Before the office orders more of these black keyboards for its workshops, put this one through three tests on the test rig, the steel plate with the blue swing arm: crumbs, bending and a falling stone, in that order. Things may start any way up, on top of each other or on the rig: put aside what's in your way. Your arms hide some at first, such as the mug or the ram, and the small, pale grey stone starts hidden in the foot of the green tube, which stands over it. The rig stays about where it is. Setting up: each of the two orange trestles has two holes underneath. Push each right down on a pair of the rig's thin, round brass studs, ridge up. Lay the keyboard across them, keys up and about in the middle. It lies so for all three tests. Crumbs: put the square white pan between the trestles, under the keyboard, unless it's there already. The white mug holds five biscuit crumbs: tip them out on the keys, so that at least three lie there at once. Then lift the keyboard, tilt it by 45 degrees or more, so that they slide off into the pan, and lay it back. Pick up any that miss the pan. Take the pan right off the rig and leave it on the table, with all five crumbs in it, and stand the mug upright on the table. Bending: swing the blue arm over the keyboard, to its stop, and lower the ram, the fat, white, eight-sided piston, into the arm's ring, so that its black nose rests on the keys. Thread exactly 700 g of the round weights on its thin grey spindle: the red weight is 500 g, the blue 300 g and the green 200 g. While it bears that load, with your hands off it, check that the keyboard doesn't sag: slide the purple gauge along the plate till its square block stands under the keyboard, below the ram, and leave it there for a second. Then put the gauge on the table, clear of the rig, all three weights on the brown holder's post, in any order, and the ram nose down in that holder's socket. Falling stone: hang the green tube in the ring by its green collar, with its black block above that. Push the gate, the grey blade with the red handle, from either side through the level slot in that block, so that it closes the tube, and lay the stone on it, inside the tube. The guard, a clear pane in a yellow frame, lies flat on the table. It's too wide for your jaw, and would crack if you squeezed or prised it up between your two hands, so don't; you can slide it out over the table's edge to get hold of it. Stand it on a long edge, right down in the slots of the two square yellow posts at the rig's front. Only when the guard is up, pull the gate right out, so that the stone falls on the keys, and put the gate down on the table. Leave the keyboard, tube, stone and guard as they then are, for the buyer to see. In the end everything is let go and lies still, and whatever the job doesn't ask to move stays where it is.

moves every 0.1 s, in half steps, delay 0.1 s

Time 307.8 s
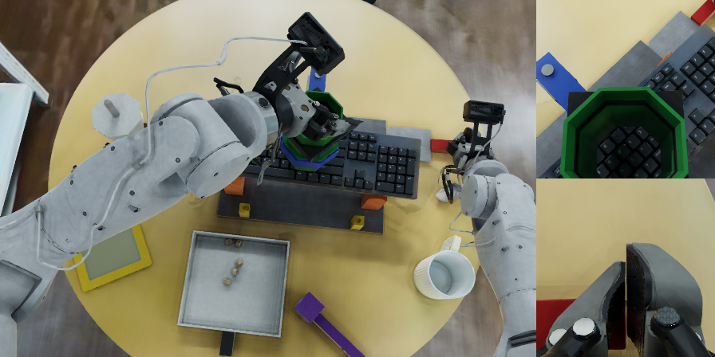C572 R611724350512561578599498486000e592650230 L527642331568548556563502422119e417636261

R459502508500494504500
R459502508501492506500
R459502508501492506500
R459502508500492504500
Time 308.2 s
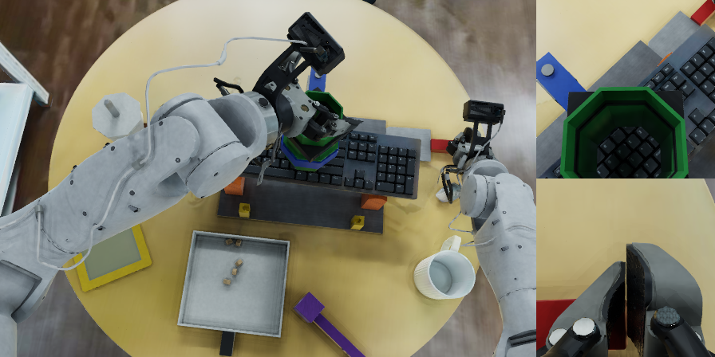C572 R611724350513561578599498486000e592650230 L527642331568548556563502422119e417636261

R459502508500492504500
R459502508500492504500
R459502508501492506500
R459502508501492506500
R458502506500494504500
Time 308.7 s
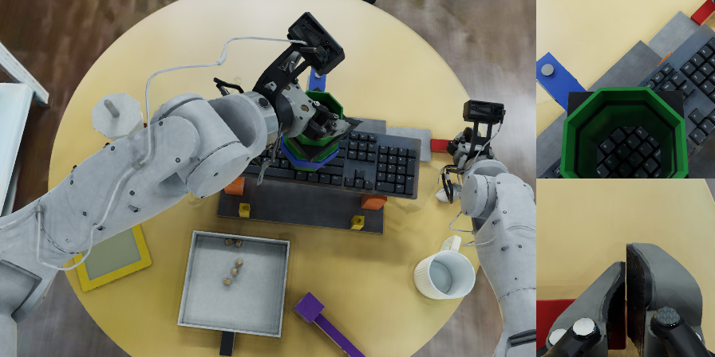C572 R611724350512561578599498486000e592650230 L527642331568548556563502422119e417636261

R458502506500494504540
R457502508501492506540
R464502505500494504540
R482502504500496502540
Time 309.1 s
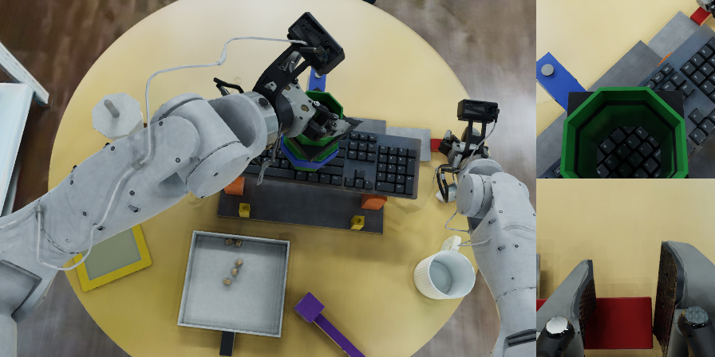C572 R607724351509561579599500488036e592651230 L527642331568548556563502422119e417636261

R490502501500498500540
R502500500500500500529
R502498500500500500513
hold
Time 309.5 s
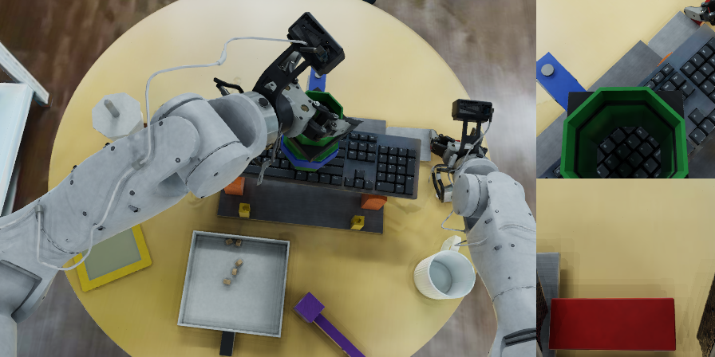C572 R605724351508561579599500490083e591651230 L527642331568548556563502422119e417636261

hold
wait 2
R500486498
R499474494
R499466492
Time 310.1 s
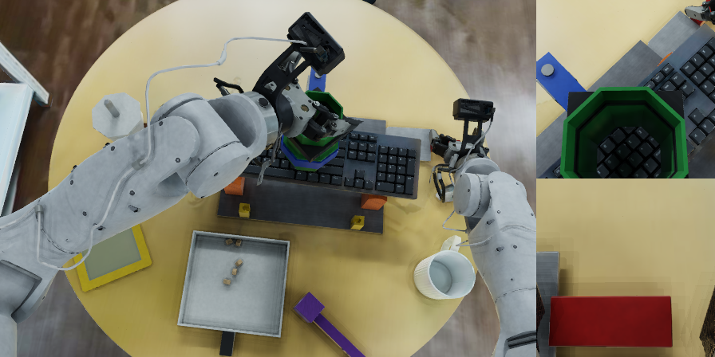C572 R605721350508562578599500490085e594651229 L527642331568548556563502422119e417636261

R499464492
R497458490
R497452490
R497448488
